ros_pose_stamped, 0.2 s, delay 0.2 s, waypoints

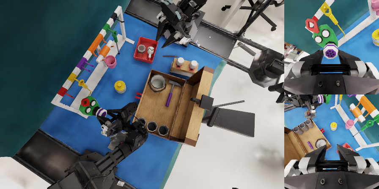R 2 -174 280, 30 64 -71, 91 -41 1, 34. L 81 198 162, 97 2 -25, -16 -75 -64, 45. Camera -118 201 891, 12 -22 -97, -87 -49 0
right_pose: {position: {x: 0.0023, y: -0.1741, z: 0.2796}, orientation: {x: -0.777, y: -0.501, z: -0.322, w: 0.204}}
right_gripper: {position: 0.0336}
left_pose: {position: {x: 0.0805, y: 0.1982, z: 0.1622}, orientation: {x: -0.743, y: 0.274, z: -0.569, w: 0.222}}
left_gripper: {position: 0.0450}

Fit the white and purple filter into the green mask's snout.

right_pose: {position: {x: 0.0017, y: -0.1743, z: 0.2794}, orientation: {x: -0.776, y: -0.502, z: -0.323, w: 0.206}}
left_pose: {position: {x: 0.1227, y: 0.1990, z: 0.1587}, orientation: {x: -0.735, y: 0.231, z: -0.601, w: 0.212}}
left_gripper: {position: 0.0315}
